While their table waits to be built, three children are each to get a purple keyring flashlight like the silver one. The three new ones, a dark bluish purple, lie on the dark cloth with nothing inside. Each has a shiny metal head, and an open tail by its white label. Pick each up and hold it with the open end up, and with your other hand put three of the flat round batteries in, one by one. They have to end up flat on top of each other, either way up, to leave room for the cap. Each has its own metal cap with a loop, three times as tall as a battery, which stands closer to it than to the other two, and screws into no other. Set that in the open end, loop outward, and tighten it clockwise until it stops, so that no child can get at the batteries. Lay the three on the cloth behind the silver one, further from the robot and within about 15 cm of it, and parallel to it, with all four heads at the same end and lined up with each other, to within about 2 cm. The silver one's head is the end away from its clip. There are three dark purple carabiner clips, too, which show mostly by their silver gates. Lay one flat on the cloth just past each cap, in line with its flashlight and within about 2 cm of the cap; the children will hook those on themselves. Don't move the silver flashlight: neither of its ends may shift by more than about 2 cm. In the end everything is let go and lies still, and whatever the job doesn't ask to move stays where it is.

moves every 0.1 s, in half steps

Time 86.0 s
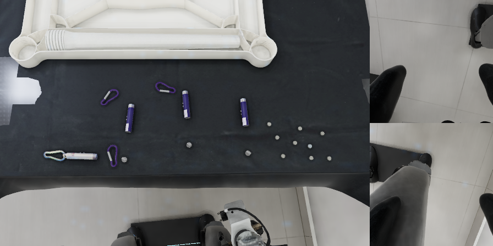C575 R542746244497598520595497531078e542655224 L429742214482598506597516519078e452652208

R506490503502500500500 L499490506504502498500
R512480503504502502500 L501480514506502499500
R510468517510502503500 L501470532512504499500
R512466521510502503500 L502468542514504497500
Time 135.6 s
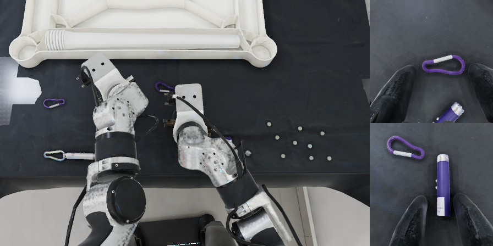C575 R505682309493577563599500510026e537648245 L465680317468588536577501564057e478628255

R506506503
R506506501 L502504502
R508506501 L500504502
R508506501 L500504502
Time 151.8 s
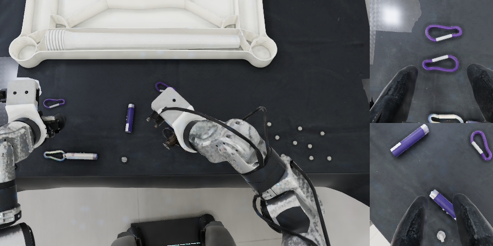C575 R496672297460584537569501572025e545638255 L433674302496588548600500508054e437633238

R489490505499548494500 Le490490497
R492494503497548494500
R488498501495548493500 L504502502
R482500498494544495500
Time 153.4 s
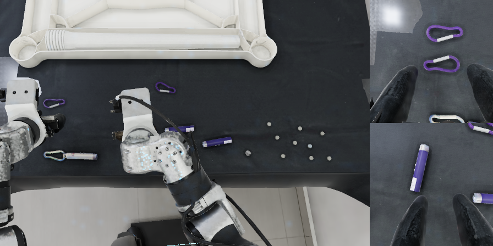C575 R483673296492589545599501516025e517641247 L433674302496588548600500508054e435631238

R478494498504504498500
R478494498
R480492500504502498500e477492492
R482492500e477492490
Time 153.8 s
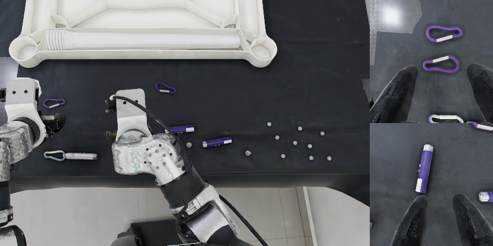C575 R480674296494589545599500513025e515640246 L433674302497588548600499508054e435631238

R482492498504500500500
R492494503504502498500
R486492501
R484492500504500500500
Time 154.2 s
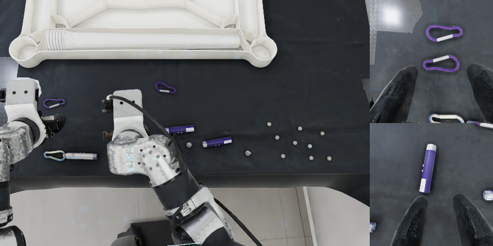C575 R479674296496589545599500510025e512639245 L433674302496588548600500508054e435631238

R484492498
R484490498504500500500
R484490500
R484490500
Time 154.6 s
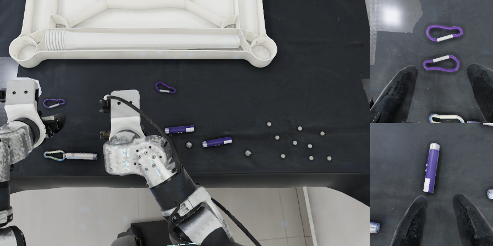C575 R478674295496590544600500509025e512639245 L433674302496588548600500508054e435631238

R486492501504500498500 Le492492499
R484490498 Le492490499
R484490498
R486490501504500500500 L504502502
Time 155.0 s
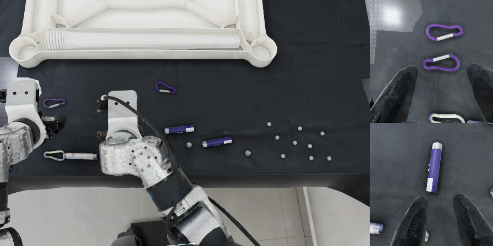C575 R477674295497590544600499507025e511638245 L433675301496588548600500508054e434630237

R486490501
R486490501
R488490501
R490490501506498501500e489496493
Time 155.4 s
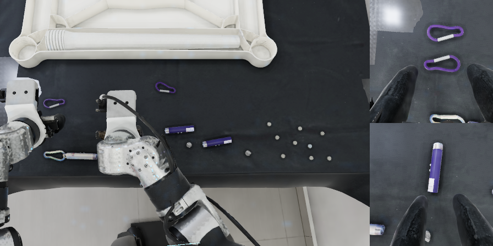C575 R477674295498590544600499506025e510637246 L433675302496588548600500508054e434630238

R490490501506498501500e489498491
R492490501506496501500
R496490502506496499500
R494492499
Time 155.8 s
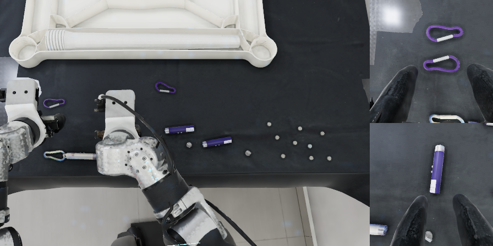C575 R476673295497589545600500506025e509637245 L433674302496588548600500508054e434630238

R494496499
R496498500
hold
hold
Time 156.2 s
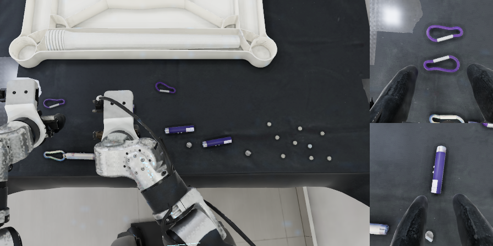C575 R476673295498589546600499507025e509637244 L433674302496588548600500508054e434630238

R498506504
R499514508
R501518512
R503516514
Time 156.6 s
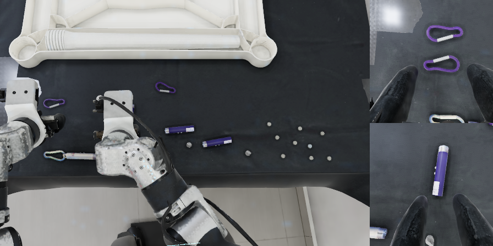C575 R475675296497589546600499508025e510637245 L433674302496588548600500508054e434630238

R501514514500500500500
R501514512
R503514510
R503510508
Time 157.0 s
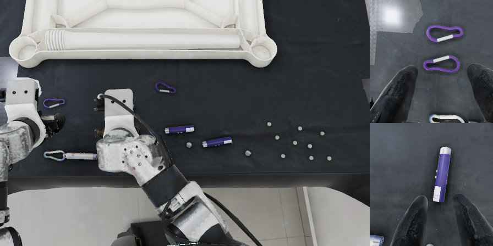C575 R475678298497589545600500508025e510636247 L433674302496588548600500508054e434630238

R503508510
R503506510
R503508510
R503508508
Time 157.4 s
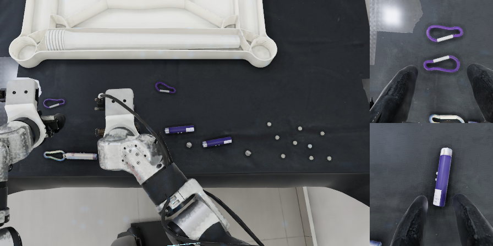C575 R475679298496589545600500509025e510635248 L433674302496588548600500508054e434630238

R503506508
R503504508
R503504508
R503502506
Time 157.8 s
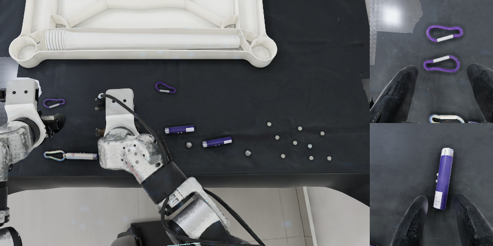C575 R475681299496589545600500509025e510635248 L433674302496588548600500508054e434630238

R505502507
R503502508
R503504508
R503504506
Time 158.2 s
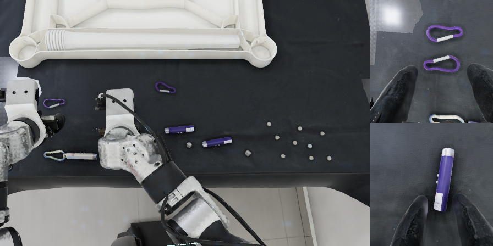C575 R475681299496589545600500509025e510635249 L433674302496588548600500508054e434630238

R505504507
R505504509
R503504508
R503504508
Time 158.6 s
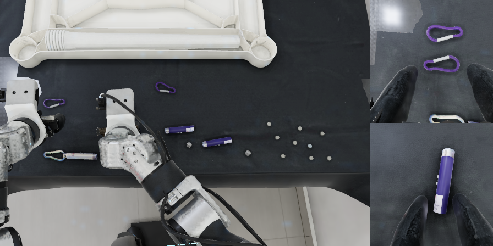C575 R475682299496589546600500509025e510634249 L433674302496588548600500508054e434630238

R503504506
R506504505
R508504505
R508504503
